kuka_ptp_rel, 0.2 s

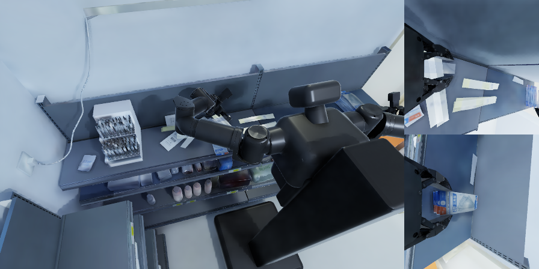R joints 87 -62 -54 -83 -73 -13 30, 299 -706 78, 83 0 -56, 5 -100 7, 75. L joints 89 125 70 -98 56 23 -31, 482 134 20, 13 -58 -80, -97 -22 0, 51. Camera -367 512 1027, 59 -14 -80, -23 -97 0

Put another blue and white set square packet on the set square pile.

R: GRIP(61.9)
L: PTP_REL {A1 0.25, A2 0.13, A3 -0.06, A4 0.24, A5 -0.09, A6 -0.25, A7 0.10}
L: GRIP(50.9)
